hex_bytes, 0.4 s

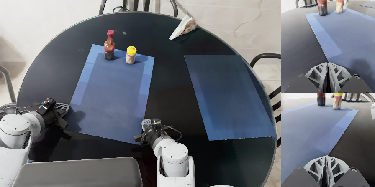R 137 855 446, -28 52 81, 94 -2 34, 0. L -174 855 494, 44 53 73, 85 3 -53, 0. Camera 863, 11 82 56, 99 -14 0

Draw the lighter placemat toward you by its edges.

78377473B81D8027EEFFF77C86672F7E2813806FFF
